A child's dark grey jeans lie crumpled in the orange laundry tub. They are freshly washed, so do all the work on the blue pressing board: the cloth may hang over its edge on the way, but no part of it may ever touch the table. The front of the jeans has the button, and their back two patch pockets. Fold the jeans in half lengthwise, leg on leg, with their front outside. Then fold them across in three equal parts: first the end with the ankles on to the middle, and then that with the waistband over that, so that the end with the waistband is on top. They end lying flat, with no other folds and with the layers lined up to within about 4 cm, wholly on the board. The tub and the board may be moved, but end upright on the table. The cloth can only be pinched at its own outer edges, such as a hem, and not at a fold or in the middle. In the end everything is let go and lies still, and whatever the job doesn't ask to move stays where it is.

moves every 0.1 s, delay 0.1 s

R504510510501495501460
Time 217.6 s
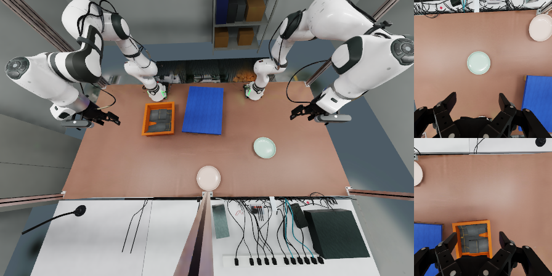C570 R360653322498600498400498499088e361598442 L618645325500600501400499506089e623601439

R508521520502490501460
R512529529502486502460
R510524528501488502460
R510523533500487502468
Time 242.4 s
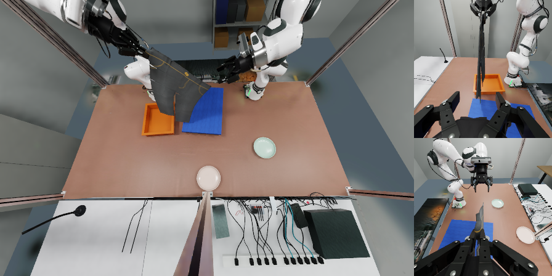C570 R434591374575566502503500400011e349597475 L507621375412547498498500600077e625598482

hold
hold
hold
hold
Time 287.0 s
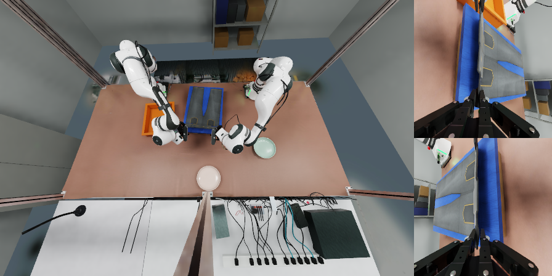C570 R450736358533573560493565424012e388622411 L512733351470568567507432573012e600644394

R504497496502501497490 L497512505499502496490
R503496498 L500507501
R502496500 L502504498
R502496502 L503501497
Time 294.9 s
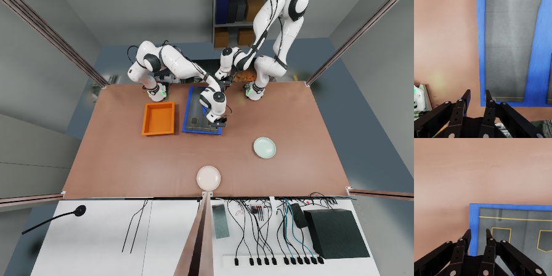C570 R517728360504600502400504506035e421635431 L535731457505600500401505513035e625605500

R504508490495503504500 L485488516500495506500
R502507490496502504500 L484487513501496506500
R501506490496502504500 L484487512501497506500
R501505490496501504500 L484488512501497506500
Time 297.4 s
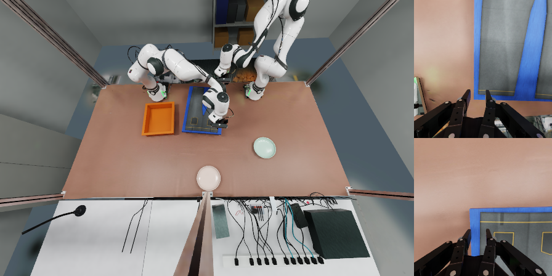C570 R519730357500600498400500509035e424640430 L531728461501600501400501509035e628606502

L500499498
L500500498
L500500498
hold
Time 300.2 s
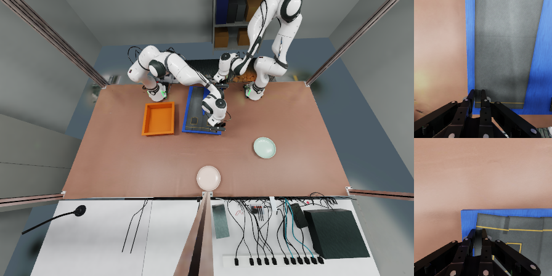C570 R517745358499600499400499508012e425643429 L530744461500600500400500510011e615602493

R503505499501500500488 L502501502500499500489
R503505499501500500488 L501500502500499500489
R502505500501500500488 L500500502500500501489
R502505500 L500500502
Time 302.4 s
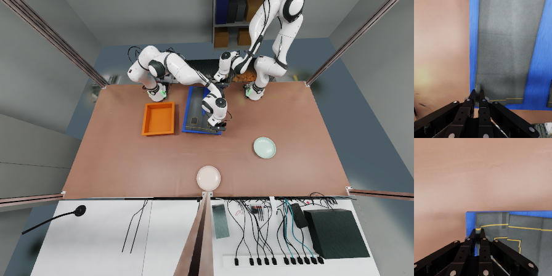C570 R518739357501600498400501508012e424641429 L530739463500600503400500508011e618602494

R465425509500500495490 L469443500495501496490
R453433511500500492490 L462448500494501493490
R444442515500500491490 L456452498495499491490
R441454518501500491490 L453462497495498490490
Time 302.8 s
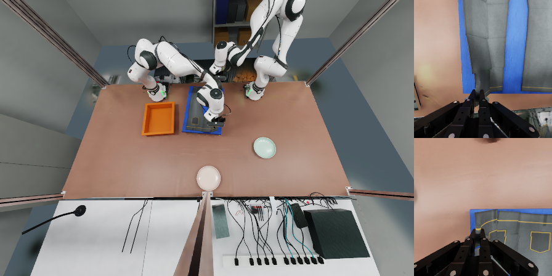C570 R512717355509600497401509508012e414626432 L518721466502600501401502511011e619604498

R442463521501500491490 L452471498497498490490
R449472521501500492490 L455478500500498491490
R452478522501500491490 L454481502501498492490
R453482521502500491490 L452481502502498493490
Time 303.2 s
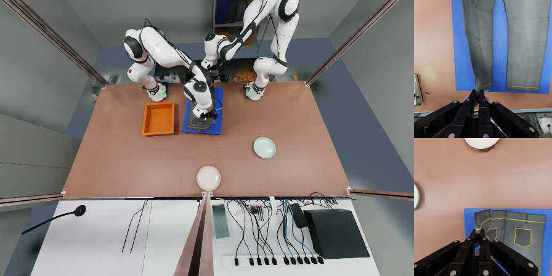C570 R499707356516599496402517508012e401612437 L506716466509600497401510511011e608603493

R456484520502500491490 L454480502501497494490
R453486519502500491490 L453479500500497495490
R451487519501500491490 L453480498497498494490
R454489519501500491490 L458486498496498494490
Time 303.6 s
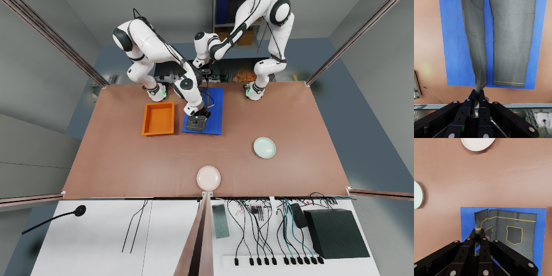C570 R488704357523597496403524507012e391605441 L492710469513599503401512511011e595605487

R450492520501500490490 L457494497494498493490
R447494521501500489490 L455501496493499492490
R450495521501500490490 L458504495493500492490
R449502521501500490490 L457511493494500491490
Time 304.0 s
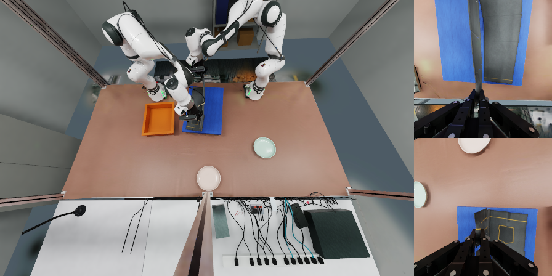C570 R478704359530595495405530507012e382601445 L483707471516599502402516510011e586611491

R450507522501500490490 L458516493495500491490
R454511521501501490490 L461517492495500492490
R455518520501501490490 L462521492496500492490
R457522519501501489490 L464524493496500492490
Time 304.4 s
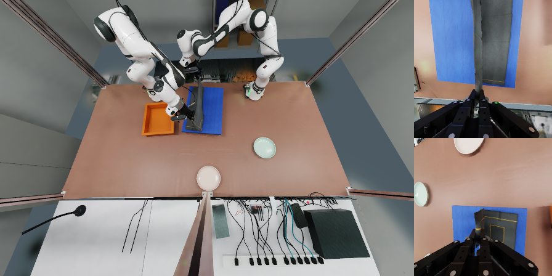C570 R464708361539592495408539507012e373598448 L472712472523597500403523510011e571623494

R461523518501500490490 L467524493497500493490
R463527518500500492490 L470527492497499494490
R468528517500501493490 L473527492497499494490
R472527517500501494490 L477525493497498495490
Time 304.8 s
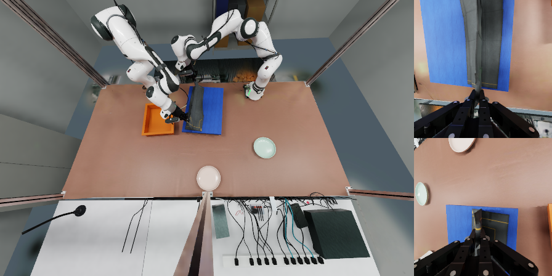C570 R454718362546589495412546506012e370597449 L464721473528596498404528511011e561634493

R480518515501501495490 L482517493498498496490
R485517512501501497490 L487513493498497497490
R489516510 L492508493498497498490
R491518508 L494506493498496498490
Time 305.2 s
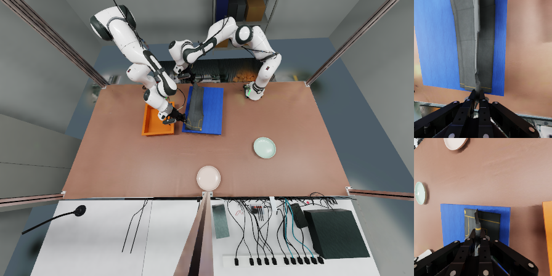C570 R449723364549587495413549506012e370597449 L461726472530595497405530512011e556641492

R491519508 L496505493499496499490
R492517507 L496504493499496499490
R493514507 L495505492499496499490
R494512507 L495505492499496499490
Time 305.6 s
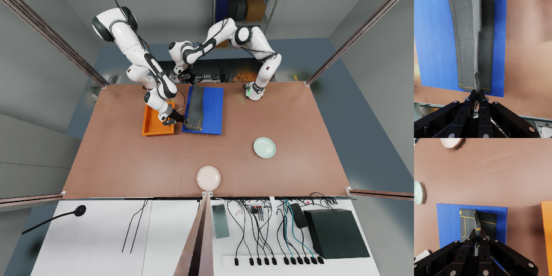C570 R447728364549587495413549506012e373598447 L461728473530595497405530512011e555642492

R494510506 L495506492499496499490
R494510506 L494506492499496499490
R494509506 L494505492499496500490
R495506506 L494504492498496500490
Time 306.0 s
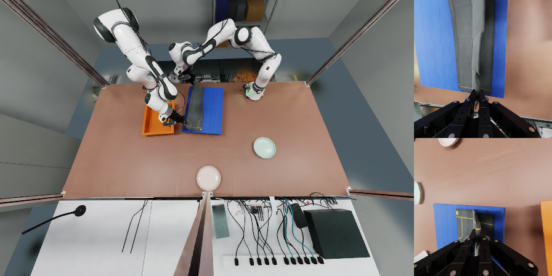C570 R447731365549587495413549506012e374598446 L461730473531595497406531512011e555643492

R496503506 L494502492498496500490
R496501506 L494501492499496500490
R497500506 L494501492499496500490
R497500506 L494501492499496500490
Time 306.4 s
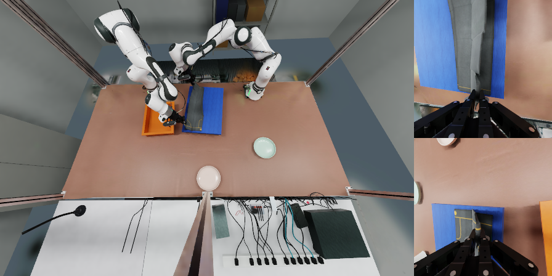C570 R446732365549587495413549506012e375599446 L461730472531595497406531511011e554643492

R497501506 L494501493499497500490
R497500506 L496501495
R498499505 L498500498
R499498504
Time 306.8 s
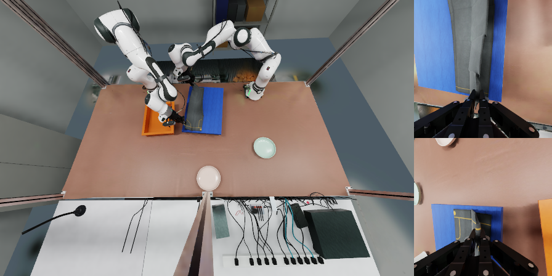C570 R446732365549587495413549507012e375599446 L459730470530595497405530509011e553644491

R500497504 L502499502
R499497503 L502498502
R500497502 L502499501
R500497500 L502499500
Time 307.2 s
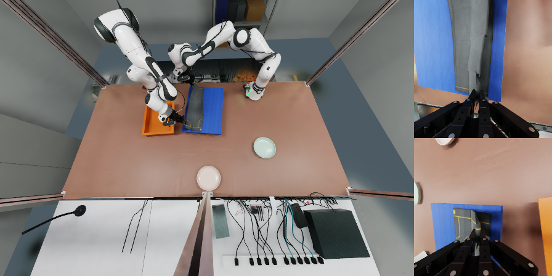C570 R445732366549587495413549507012e374598446 L459730471530595497405531509011e553644490

R500498499
R501498499
hold
hold
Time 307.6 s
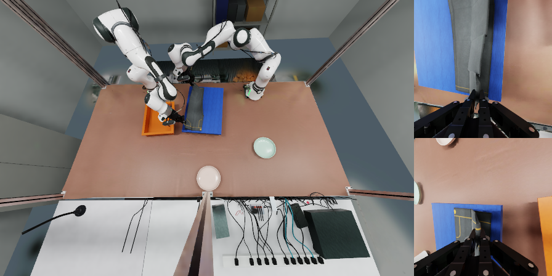C570 R446732366549587495414550507012e374598446 L459730471531595497405531509011e553644490

hold
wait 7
R500500499500500500524 L501500499500500500525
R500500499500500500524 L501499499500500500525
R500500499500500500524 L501499500500500500525
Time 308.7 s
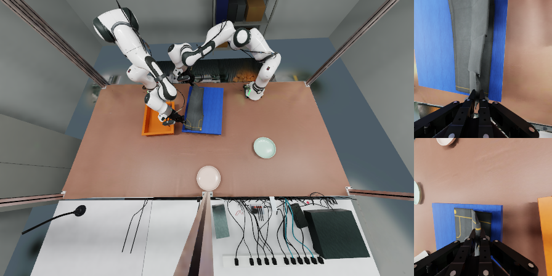C570 R446732366549587495414550507021e374598446 L459730471531595497405531508021e553644490

R500500499500500500514 L501499500500500500514
hold
hold
hold
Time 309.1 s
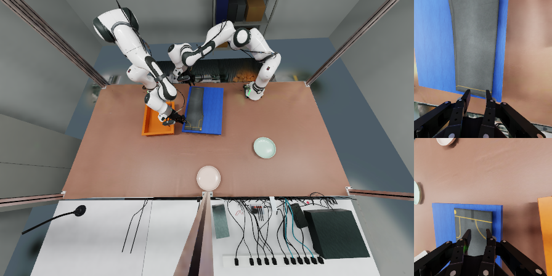C570 R446732366549587495414550507035e374598446 L459730470531595497405531508036e553644490

hold
hold
hold
hold
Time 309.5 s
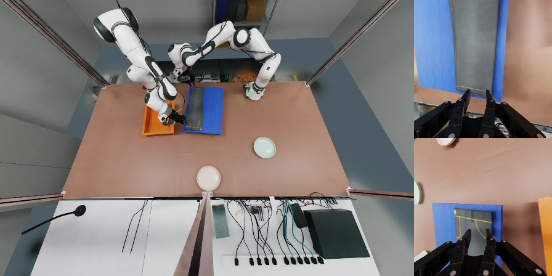C570 R446732366549587495414550507035e373598447 L459730471531595497405531508036e553644490

hold
R494489500 L494488501
R487477501 L487476502
R486471502498495501509 L485470502501505501509
R486468505497491502509 L483469501503509503509
R491474509495486504509 L488476499505515505508
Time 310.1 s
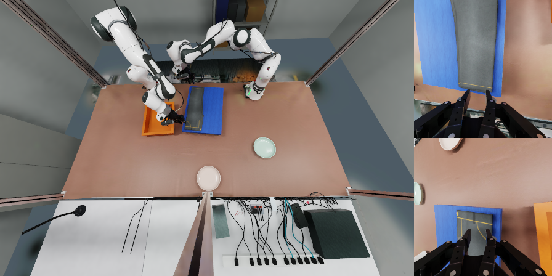C570 R444727364549587494413549504039e370597448 L458724472530595497405531511040e553644489

R495481510493482506500 L494483498506521505500
R500488509492479507500 L501488497506524506500
R504493507492478508500 L505492498506526507500
R506496504492476509500 L511495498505526507500
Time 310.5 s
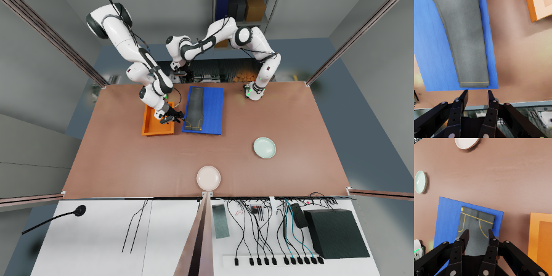C570 R443719364545589494412543481044e364596452 L456718472524597499409523533044e556639490

R508497500491475509500 L516495499504527507500
R510497497491475509500 L518496499504527507500
R511499495492475509500 L520497500504527507500
R511503493492475509500 L520498500503527508500
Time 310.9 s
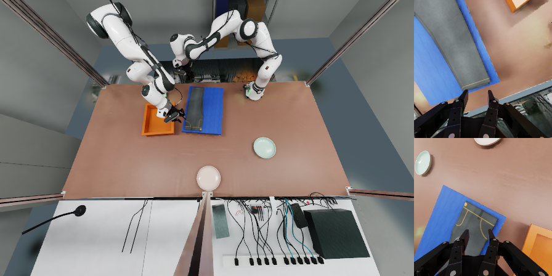C570 R446716364540591495417534456044e365596452 L459717473516599500419514557044e563630493

R512506491493475510500 L520499500503527508500
R513510489493474511500 L520500500502528508500
R514511489493474511500 L520501501501528508500
R515513488493474511500 L519501501501528508500
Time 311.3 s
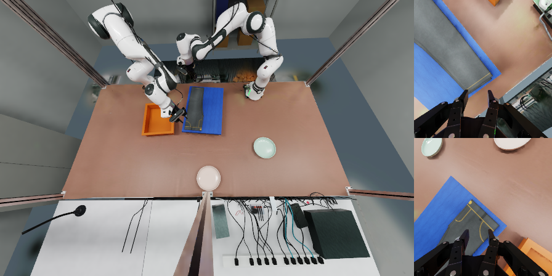C570 R450715362535594495428524434044e368597450 L464718474509600500436505577044e572621494

R515514489494474511500 L519502502501528508500
R515515489494474511500 L517502502500528508500
R515515489494474511500 L516503502500528508500
R515517490495473511500 L514504502499529509500
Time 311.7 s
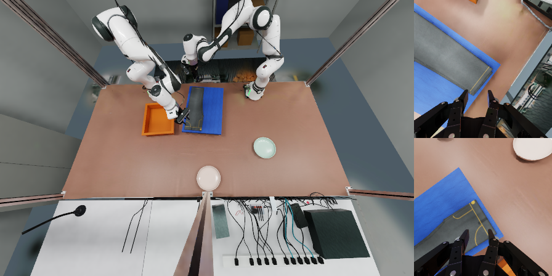C570 R454716360529596496446513417044e373598447 L470720474502600501458500591044e580615493

R514518491495473511500 L512504502498529509500
R513519491496475510500 L510504502498527509500e522484489
R511519492497478509500 L507503503498524508500
R509518493498481509500 L504502502498521507500
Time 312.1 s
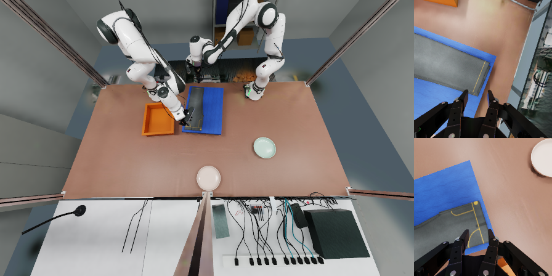C570 R458719358523597497467505406044e379600444 L474723475495600501482498598044e586610490

R507517493498482508500 L500501502497519507500
R506516494498483508500 L498500501497518507500
R505516495498484508500 L497500501497518507500
R504515495499486507500 L497499502497516506500
